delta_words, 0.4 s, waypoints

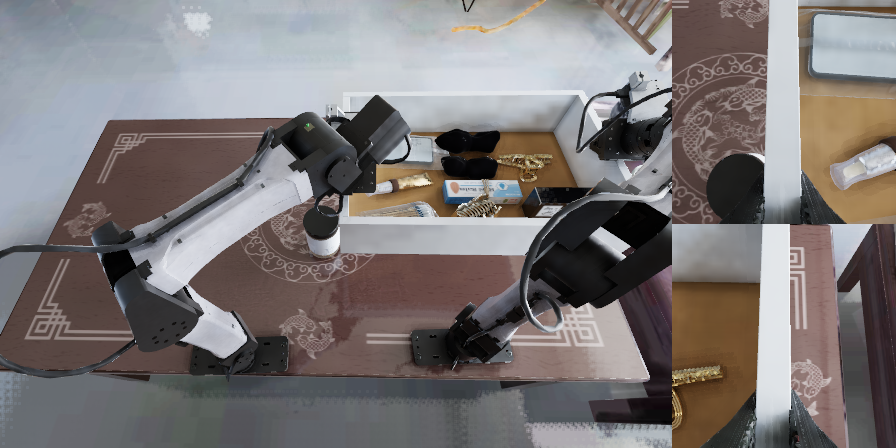R 483 485 445, 3 78 62, 100 -1 -4, 14. L 2 487 389, 2 78 62, 100 0 -3, 14. Camera 746, -3 87 50, 100 3 0

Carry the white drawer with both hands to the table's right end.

R right 77 up 4 away 29 tipaway 9 ccw 3 tipright 4 close 14 L right 81 up 14 away 27 tipaway 9 ccw 3 tipright 5 close 14
